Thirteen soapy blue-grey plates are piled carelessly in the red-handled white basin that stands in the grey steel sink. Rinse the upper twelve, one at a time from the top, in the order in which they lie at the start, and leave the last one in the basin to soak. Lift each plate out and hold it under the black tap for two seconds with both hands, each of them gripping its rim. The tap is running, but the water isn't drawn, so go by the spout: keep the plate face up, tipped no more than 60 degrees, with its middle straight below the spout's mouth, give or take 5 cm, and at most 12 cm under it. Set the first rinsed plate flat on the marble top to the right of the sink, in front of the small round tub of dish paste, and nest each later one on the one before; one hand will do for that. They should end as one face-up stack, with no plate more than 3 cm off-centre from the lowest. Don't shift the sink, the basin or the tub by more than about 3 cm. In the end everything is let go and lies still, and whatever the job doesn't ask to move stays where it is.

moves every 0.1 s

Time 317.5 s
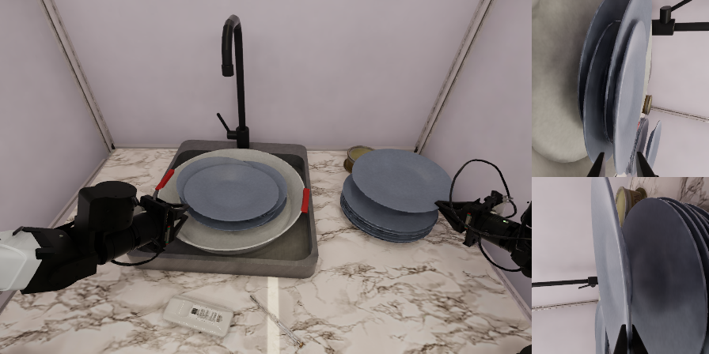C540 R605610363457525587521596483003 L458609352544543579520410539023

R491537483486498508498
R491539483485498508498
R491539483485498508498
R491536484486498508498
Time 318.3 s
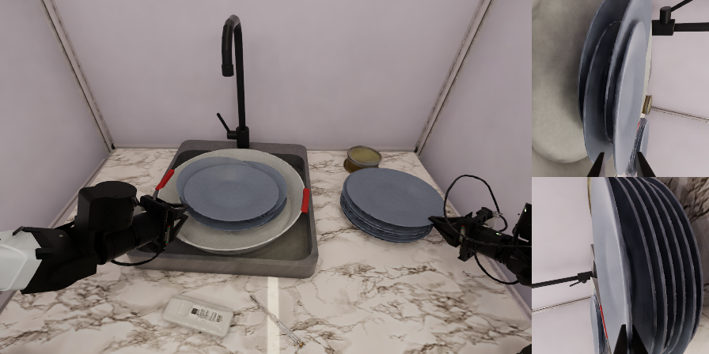C540 R603619359454533582516594471003 L458609352544543579520410539023

hold
hold
hold
hold
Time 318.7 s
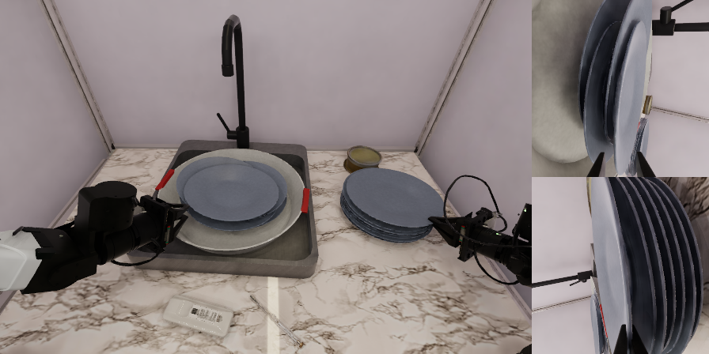C540 R603620359453533582516594471003 L458609352544544578520410539023

hold
hold
L501498501
L501498501
L501498501
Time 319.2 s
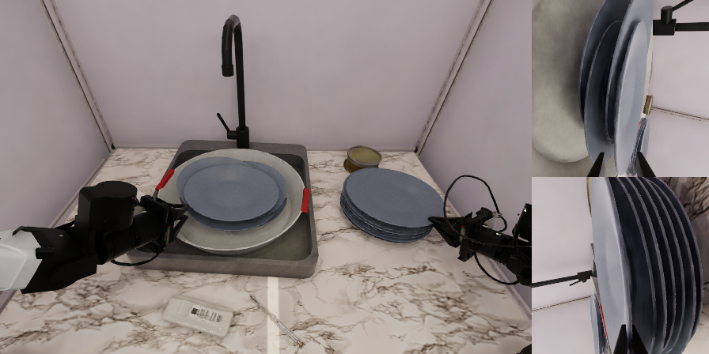C540 R603620359453533582516594471003 L458609352544544578520410539023

hold
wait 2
R501499500500500500522 L502500501
R501499500500500500522 L503501502
R501499501498500499518 L508504504499501501500
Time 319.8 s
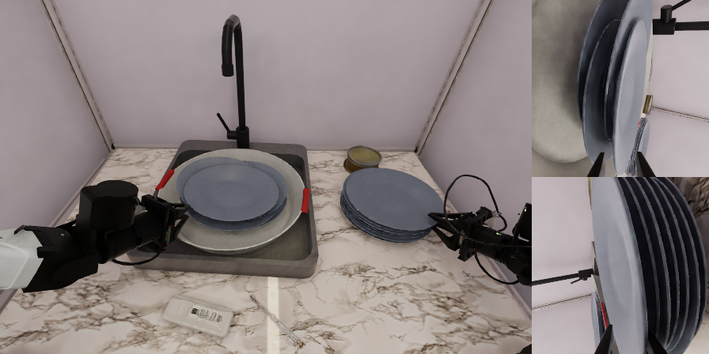C540 R602619359452532582516595472023 L458609352544544578520410539023

R502501501496501498500 L511505506
R502501501491502495500 L515506508498502502500
R501503501486502492500 L516507508498502502500
R502504500478502488500 L516505509
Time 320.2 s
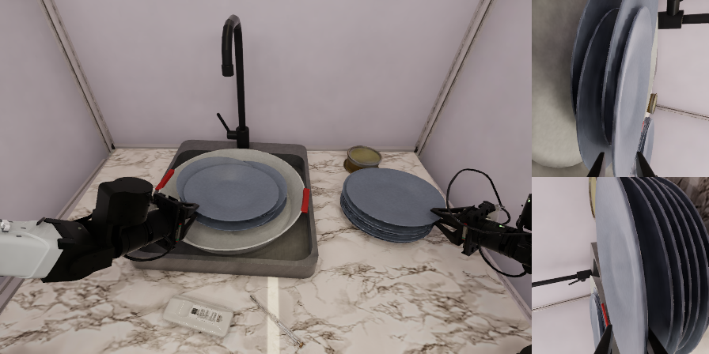C540 R603615360453537580519593468023 L463611355545546576523411541023

R500508499472502485500 L515506508499502501500
R499512496468502483500 L511505506
R499518491466503483500 L508503505
R506520478471503487500 L505500503
